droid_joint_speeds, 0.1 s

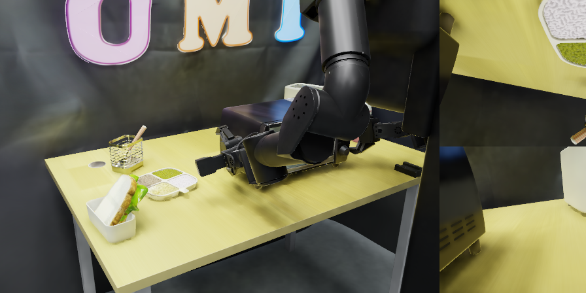R joints 44 -19 19 -112 -105 -11 15, 277 -158 104, 94 22 -27, -29 10 -95, 107. L joints 35 24 -1 -103 119 8 -7, 357 273 100, 94 -22 -27, 31 14 94, 107. Camera -618 888 533, 80 -49 -34, -53 -85 0

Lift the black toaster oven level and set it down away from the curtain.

[0.59, -0.15, -0.11, -1.05, 0.10, -0.25, -0.76, 0.00, 0.55, 0.05, 0.40, -1.02, 0.25, -0.23, 0.81, 0.01]
